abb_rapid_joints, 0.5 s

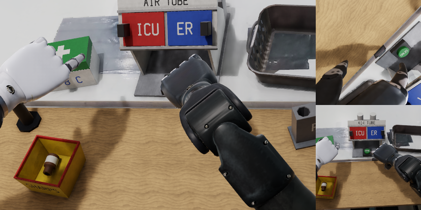R joints -41 -13 31 -9 -74 0 56, 483 -21 79, 32 1 -95, 70 67 24, 89, tips 9 75 168, 8 174 172, -5 102 119, -25 104 120, -43 106 119. L joints -41 46 -40 -28 86 -5 -51, 483 211 152, 65 39 -66, 65 -74 20, 89, tips -18 70 167, -19 172 172, -2 100 118, 18 103 120, 36 106 119. Camera 18 -210 693, 58 31 -76, 22 -95 -22
T_ROB_R: MoveAbsJ [-40.5,-12.9,30.6,-8.7,-74.4,0.5,55.6], vmax, fine, tool0;
T_ROB_R: g_MoveTo 88.8;
T_ROB_R: Set_thumb [9.1,74.9,168.4];
T_ROB_R: Set_index [8.1,174.3,171.8];
T_ROB_R: Set_middle [-5.5,101.7,118.8];
T_ROB_R: Set_ring [-24.8,104.3,120.2];
T_ROB_R: Set_little [-43.5,106.4,119.0];
T_ROB_L: MoveAbsJ [-40.8,45.6,-39.9,-28.3,85.8,-5.2,-51.4], vmax, fine, tool0;
T_ROB_L: g_MoveTo 89.3;
T_ROB_L: Set_thumb [-18.0,69.9,166.9];
T_ROB_L: Set_index [-19.3,172.3,171.7];
T_ROB_L: Set_middle [-1.6,99.7,118.1];
T_ROB_L: Set_ring [17.5,103.3,120.2];
T_ROB_L: Set_little [36.1,105.9,119.4];

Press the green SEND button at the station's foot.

T_ROB_R: MoveAbsJ [-37.2,-17.1,29.9,-16.3,-71.5,3.1,54.6], vmax, fine, tool0;
T_ROB_R: g_MoveTo 93.0;
T_ROB_R: Set_thumb [9.0,75.7,168.4];
T_ROB_R: Set_index [8.0,174.0,171.9];
T_ROB_L: g_MoveTo 92.7;
T_ROB_L: Set_index [-19.3,172.0,171.8];
T_ROB_L: Set_middle [-1.6,99.8,118.0];
